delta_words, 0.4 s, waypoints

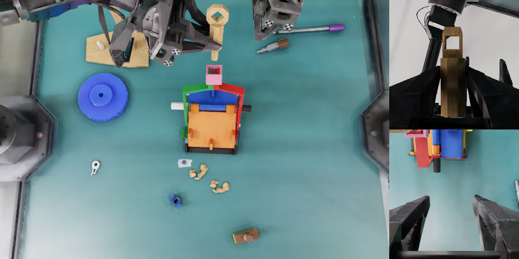R 86 533 307, -26 93 -27, 2 28 96, 42. L 8 517 273, 85 49 -20, 5 29 95, 21. Camera 792, -4 97 22, 100 5 0

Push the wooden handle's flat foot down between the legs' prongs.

R open 1 L down 11 near 3 tipnear 1 tipleft 1 close 21
